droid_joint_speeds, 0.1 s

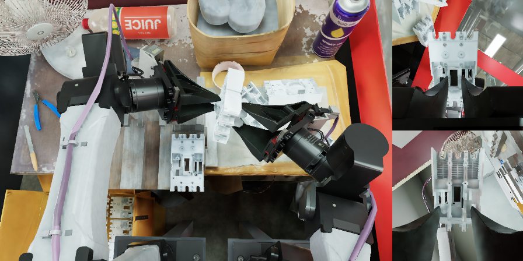R joints -14 57 28 8 -56 103, 285 -45 233, 71 68 -21, -48 24 -84, 47. L joints 7 91 72 -50 63 -44, 315 15 234, 27 -86 -43, 47 -27 84, 20. Camera 144 8 706, 23 7 -97, 1 -100 -7

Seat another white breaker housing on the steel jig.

[-0.39, 0.04, 0.06, -0.30, -0.42, -0.27, 0.33, 0.17, 0.17, 0.23, -0.32, 0.18, 0.35, 1.00]
